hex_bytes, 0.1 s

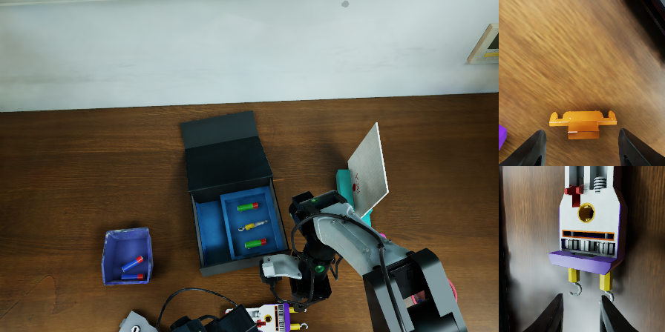R 87 874 150, -23 84 -50, -3 51 86, 24. L -89 901 44, -1 100 -1, -67 -1 -75, 45. Camera 941, -1 88 47, 100 1 0

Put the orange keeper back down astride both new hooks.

800800800800800800C418017FE81D80080080091A
